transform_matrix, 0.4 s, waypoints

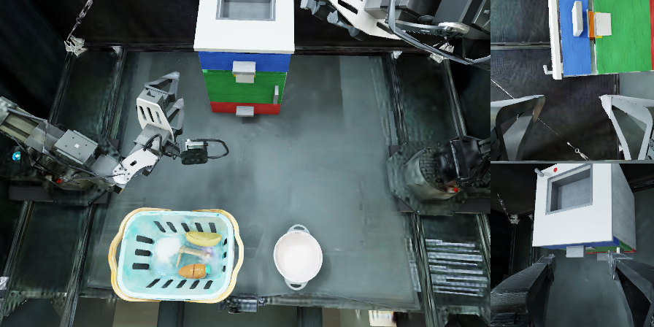R 140 -99 428, 66 43 -62, 5 -85 -53, 49. L 93 154 272, 92 -34 -20, -19 7 -98, 63. Camera -244 3 777, 34 2 -94, 3 -100 -1
right matrix: 0.749 0.054 0.660 0.140 -0.316 -0.847 0.428 -0.099 0.583 -0.529 -0.617 0.428; gripper: 0.049
left matrix: -0.346 -0.189 0.919 0.093 -0.938 0.067 -0.339 0.154 0.002 -0.980 -0.201 0.272; gripper: 0.063

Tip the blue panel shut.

right matrix: 0.749 0.053 0.660 0.140 -0.318 -0.846 0.428 -0.099 0.581 -0.531 -0.617 0.428; gripper: 0.050
left matrix: -0.355 -0.186 0.916 0.091 -0.935 0.076 -0.346 0.153 -0.005 -0.980 -0.201 0.270; gripper: 0.064
